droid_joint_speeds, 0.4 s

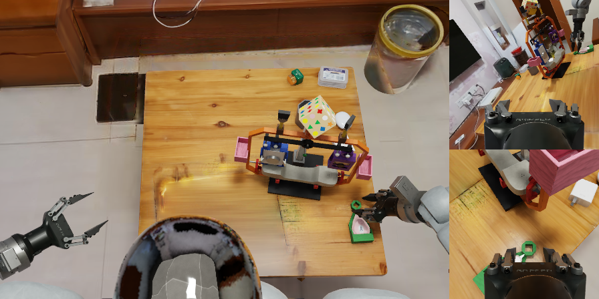R joints -60 16 -11 87 35 -15 -35, 392 -406 28, 34 38 -86, 75 -66 1, 48. L joints 82 19 28 -116 -12 -47 -31, 307 260 244, 60 -74 -31, -77 -43 -48, 72. Camera -64 -32 1318, 44 0 -90, 0 -100 0

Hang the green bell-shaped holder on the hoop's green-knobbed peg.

[0.03, 0.07, -0.02, -0.04, -0.05, -0.01, -0.01, 0.53, 0.00, 0.00, 0.00, 0.00, 0.00, 0.00, 0.00, 0.29]
